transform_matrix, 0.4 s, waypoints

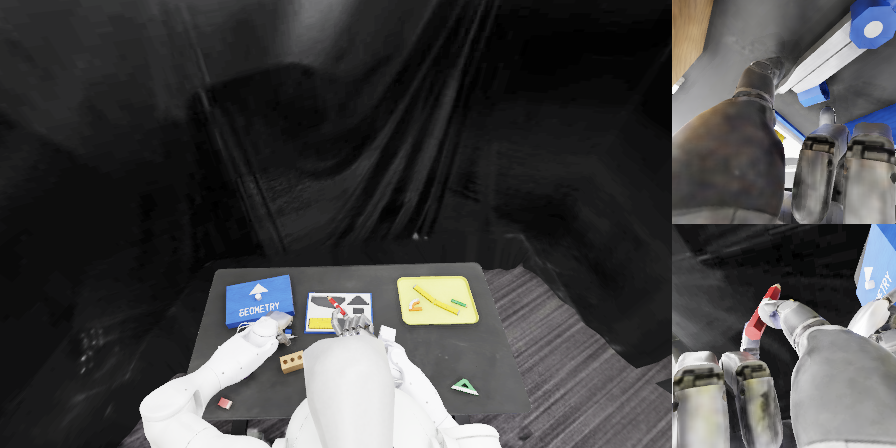R 421 10 290, 95 30 8, 23 -48 -85, 9, tips -40 -88 194, -40 -103 194, -22 -77 99, -3 -78 93, 16 -85 82. L 476 217 21, 0 -1 -100, 100 2 0, 55, tips -55 60 200, -55 126 199, -28 75 100, -8 77 94, 9 86 86. Camera -46 25 1231, 66 -2 -75, -7 -100 -3
right matrix: 0.219 0.225 0.949 0.421 -0.822 -0.482 0.304 0.010 0.526 -0.847 0.080 0.290; gripper: 0.009; thumb: -0.040 -0.088 0.194; index: -0.040 -0.103 0.194; middle: -0.022 -0.077 0.099; ring: -0.003 -0.078 0.093; little: 0.016 -0.085 0.082
left matrix: -0.019 1.000 0.001 0.476 1.000 0.019 -0.008 0.217 -0.009 0.001 -1.000 0.021; gripper: 0.055; thumb: -0.055 0.060 0.200; index: -0.055 0.126 0.199; middle: -0.028 0.075 0.100; ring: -0.008 0.077 0.094; little: 0.009 0.086 0.086

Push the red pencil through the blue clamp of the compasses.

right matrix: 0.220 0.227 0.949 0.421 -0.822 -0.481 0.305 0.010 0.526 -0.847 0.081 0.290; gripper: 0.000; thumb: -0.040 -0.087 0.194; index: -0.040 -0.102 0.194
left matrix: -0.020 1.000 0.000 0.475 1.000 0.020 -0.008 0.217 -0.008 0.000 -1.000 0.017; gripper: 0.058; thumb: -0.055 0.061 0.200; index: -0.055 0.125 0.199
